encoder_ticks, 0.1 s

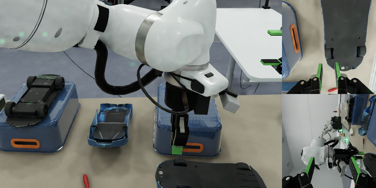R joints -31 17 13 -108 77 77 -34, 569 -314 304, 2 100 0, 0 0 -100, 76. L joints -54 21 8 -95 -3 112 50, 421 -71 121, -5 3 -100, -100 8 5, 30. Camera -85 34 571, 86 -3 -52, -4 -100 0
1700,2246,2194,814,2924,2922,1661,76,1429,2286,2134,972,2010,3321,2621,30

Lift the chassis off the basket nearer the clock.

1700,2246,2194,814,2924,2922,1661,76,1435,2281,2136,971,2008,3318,2609,30
